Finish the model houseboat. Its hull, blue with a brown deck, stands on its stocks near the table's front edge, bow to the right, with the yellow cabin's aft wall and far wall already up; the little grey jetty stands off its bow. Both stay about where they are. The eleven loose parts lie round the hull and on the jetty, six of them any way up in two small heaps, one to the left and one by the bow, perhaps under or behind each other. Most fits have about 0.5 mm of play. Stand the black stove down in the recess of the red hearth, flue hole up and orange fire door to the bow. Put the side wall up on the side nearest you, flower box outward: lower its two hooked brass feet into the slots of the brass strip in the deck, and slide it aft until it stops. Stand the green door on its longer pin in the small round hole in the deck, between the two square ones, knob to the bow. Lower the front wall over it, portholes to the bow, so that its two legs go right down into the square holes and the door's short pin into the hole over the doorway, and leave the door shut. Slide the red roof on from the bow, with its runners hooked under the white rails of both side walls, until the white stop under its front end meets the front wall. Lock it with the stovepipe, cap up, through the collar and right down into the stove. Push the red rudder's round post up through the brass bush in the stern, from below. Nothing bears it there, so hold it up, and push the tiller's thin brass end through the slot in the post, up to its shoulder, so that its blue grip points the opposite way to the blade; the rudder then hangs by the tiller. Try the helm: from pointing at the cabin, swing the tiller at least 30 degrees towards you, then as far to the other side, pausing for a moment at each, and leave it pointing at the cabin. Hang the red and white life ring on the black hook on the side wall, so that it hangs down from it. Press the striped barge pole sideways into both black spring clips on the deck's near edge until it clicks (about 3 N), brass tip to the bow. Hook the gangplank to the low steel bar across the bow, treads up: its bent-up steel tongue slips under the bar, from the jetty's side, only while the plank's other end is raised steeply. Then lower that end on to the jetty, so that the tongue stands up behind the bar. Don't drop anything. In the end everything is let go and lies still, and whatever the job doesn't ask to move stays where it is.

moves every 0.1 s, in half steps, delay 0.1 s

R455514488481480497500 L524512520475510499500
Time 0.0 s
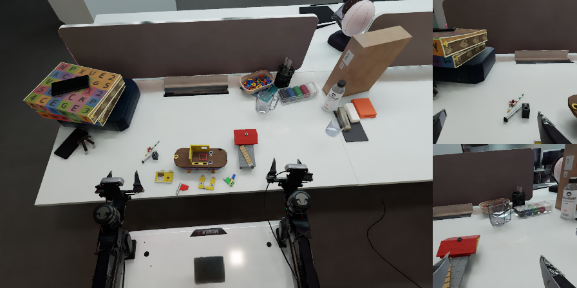C560 R564704350500502600600508499088 L412707339496505600600504503088

R412530475460458492500 L549524542448520498500
R385540468448448485500 L565522554438524501500
R382550465443446481500 L568524558438524503500
R386546463447446475500 L565530554435524506500
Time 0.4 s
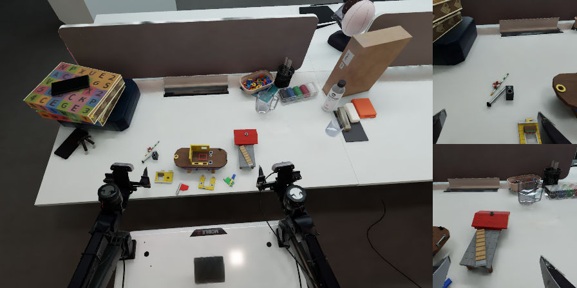C560 R547710346474527593597506525088 L421711347509537592599503489088

R388542463453446472500 L565530553436524508500
R386538463457446466500 L541520528460516505500
R384538464459444464500 L518510503484508500500
R430520478477464477500 L503502495
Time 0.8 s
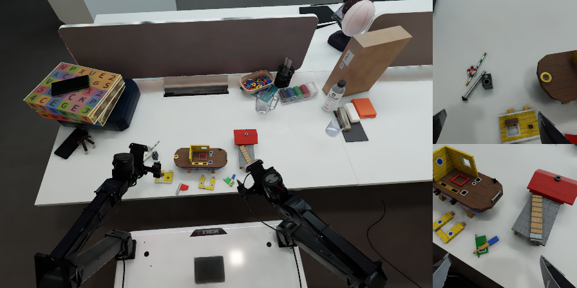C560 R525718339454561565582502557088 L430716355516566573597501477088

R474506491492486492500 L502496499
L502494501
L502494501
R501496502 L502496499
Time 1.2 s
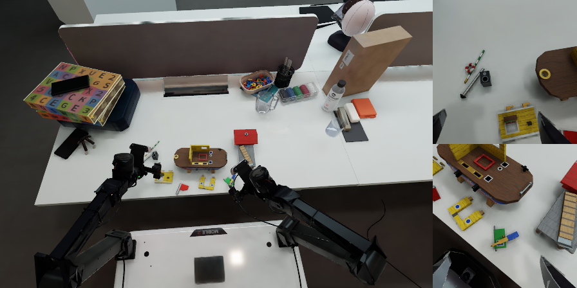C560 R519721336452569554576501566088 L430716354517567573597500477088

R501496502
hold
hold
hold
L498512515488518524488
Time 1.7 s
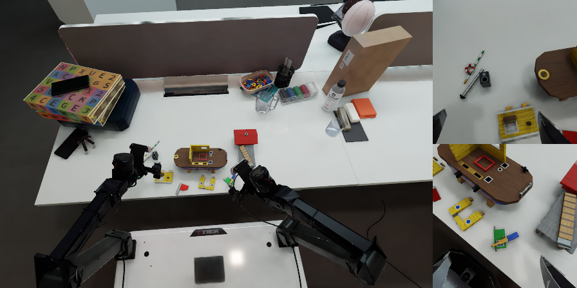C560 R519720336452569554576501566088 L431716354518566573597500476088

L494526529476534548488
L491538534469548559480
L488542530467552561486
L489540528464556558481
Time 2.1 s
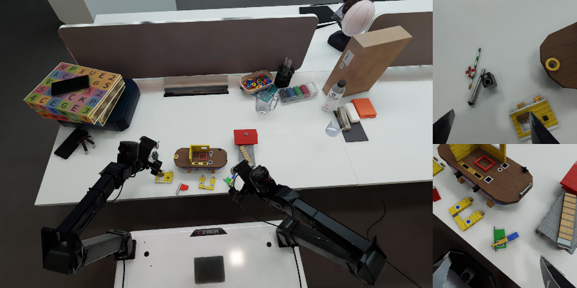C560 R519720336452569554575501566088 L431720360513580559587519454068

L489538528463560554487
L489538526462564548486
L488540522459566545492
L489538522457568539490
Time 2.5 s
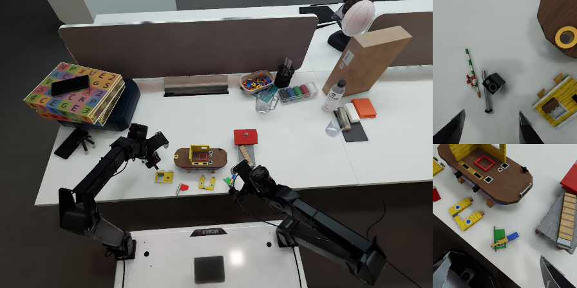C560 R519720336452569554575501566088 L430726368504593536555528421049

L489538520456568535493
L488536518454570529500
L486536516451572526500
L488522503465546516500
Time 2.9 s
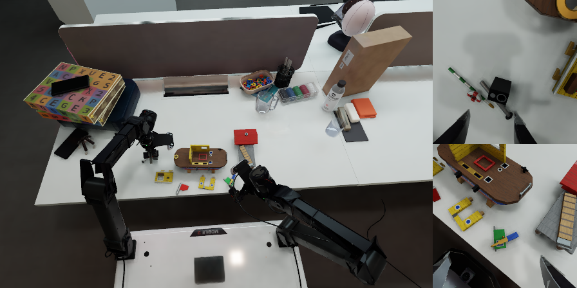C560 R519720336452569554575501566088 L429732375496599511512512401041

L490512488482520509500
L494500485493506504500
L495500491
L495500491
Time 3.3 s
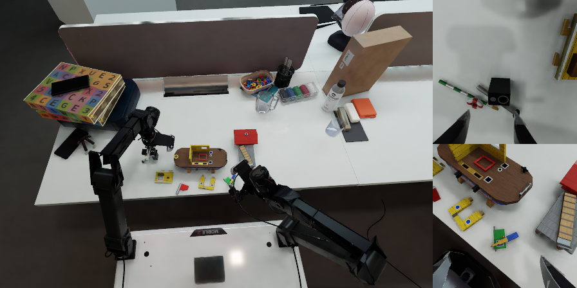C560 R519720336452569554575501566088 L428735375492600502497502400041

L497500490
L498500492
L499500496
hold
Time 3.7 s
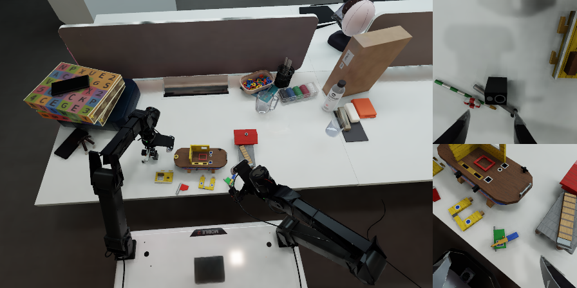C560 R519720336452569554575501566088 L428735374491600501497500400041

hold
hold
L499520502
L497542505500502500500
L498546507
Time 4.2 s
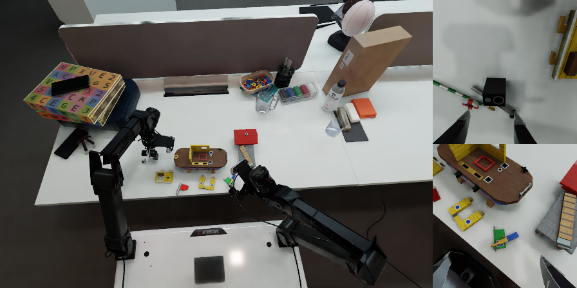C560 R519720336452569554575501566088 L427736374491600501496500400041

L498544507
L498534507
L499530504
L499520504
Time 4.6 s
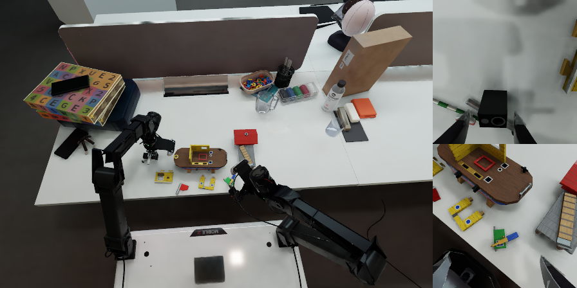C560 R519720336452569554575501566088 L427743375491600501496500400041

L499512502
L499508502498502501473
L501506502498502501473
L500506500498502501484
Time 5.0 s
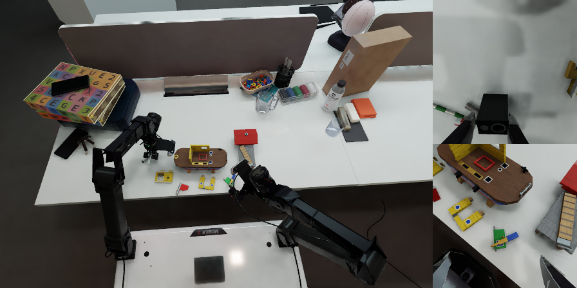C560 R519720336452569554575501566088 L427744375491600501495500400028

L500506500500500500489
L500506500500500500489
L501506502500500500489
L501488502
L501472502
L500458500
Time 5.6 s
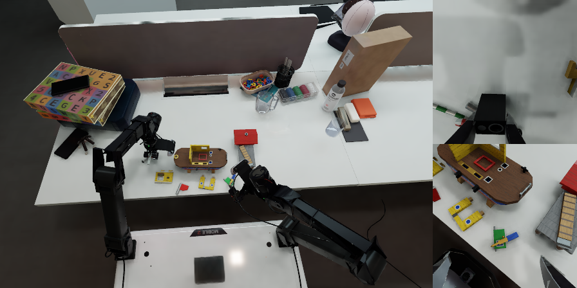C560 R519720336452569554575501566088 L427743375491600501495500400026

L499452496
L499464496
L499478496
L499488498
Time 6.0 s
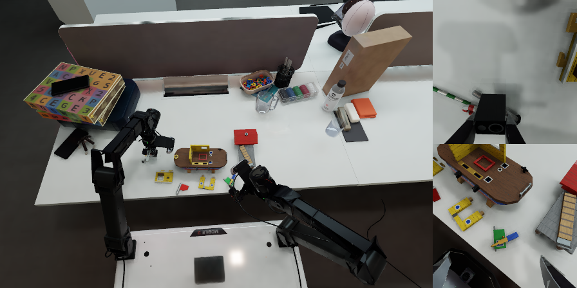C560 R519720336452569554575501566088 L427738375491600500495500400026

L499488498
L499488498
L499488498
L500490500
L500494500
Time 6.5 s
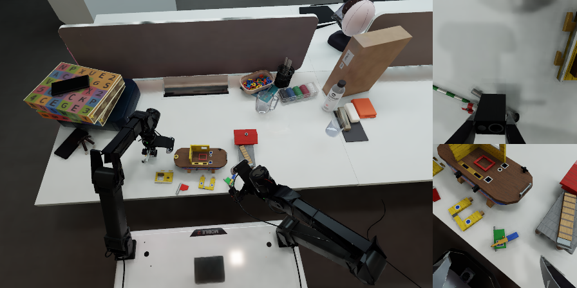C560 R519720336452569554575501566088 L427738375491600500495500400026

hold
hold
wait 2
L536464494498528501490
L571426486496556501490
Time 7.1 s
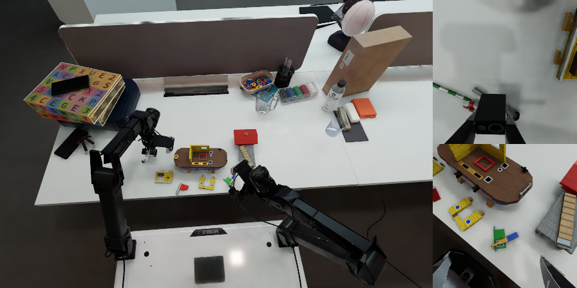C560 R519720336452569554575501566088 L427736375491600500493500400026

L600408480494576500490
L607414474490584501490
L598428472492584500490
L596440471494586502490
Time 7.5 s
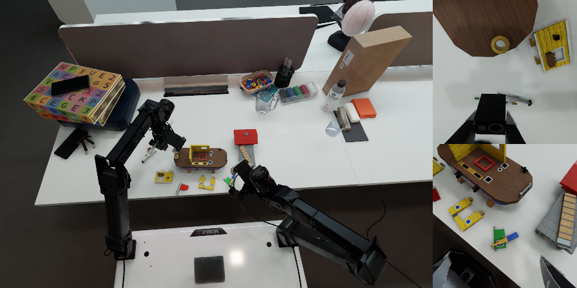C560 R519720336452569554575501566088 L445719373492600504451500413026

L596450473500586500490
L599456476504586499490
L602476480502586501490
L605492481499586504490
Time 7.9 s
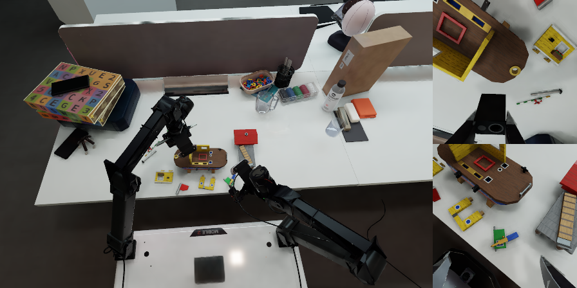C560 R519720336452569554575501566088 L463707369496599510413502451026

L590546481488574510490
L574590481479562514490
L547604489479542514490
L528594496486526510490
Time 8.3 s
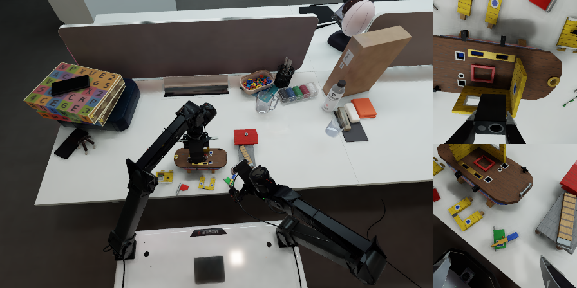C560 R519720336452569554575501566088 L479716366495600505400495493026

L515550500495512504490
L509524502
L504508501
L504506499
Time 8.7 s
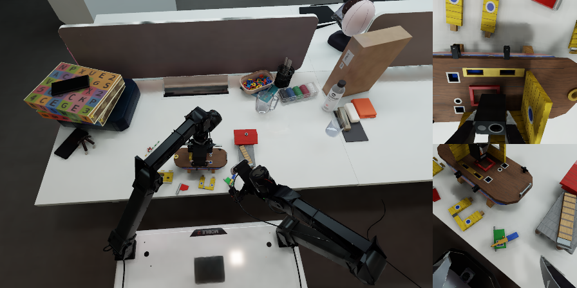C560 R519720336452569554575501566088 L481724366492600502400492500026

L502504499
L502506499
L502506499
L501506498
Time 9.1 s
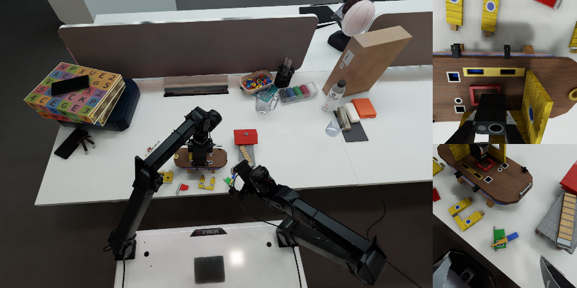C560 R519720336452569554575501566088 L482724366492600502400492501026

hold
hold
hold
hold
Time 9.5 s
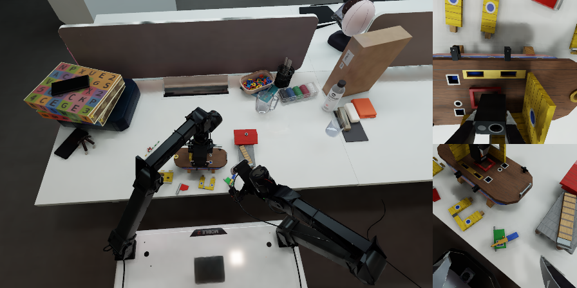C560 R519720336452569554575501566088 L482725366492600501400492501026

L504502501
L511504501
L513506501
L510508497501498502490
L506508498
L502506501
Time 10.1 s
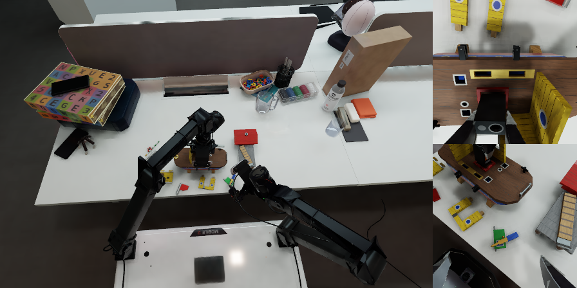C560 R519720336452569554575501566088 L484726366492600502400492501026

L501506504
L502504506
L501504504503500497490
L501504502506500492490
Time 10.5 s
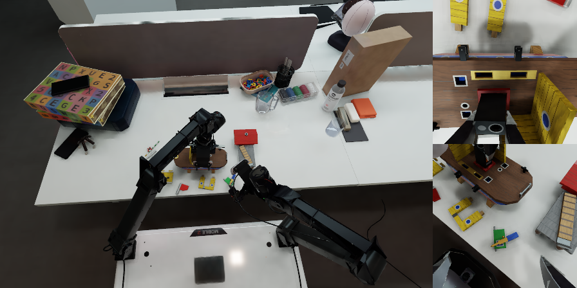C560 R519720336452569554575501566088 L484727366491600502400491501026

L500500500509500487490
L501502502509500487490
L500502500507500490490
L500502500507500490490
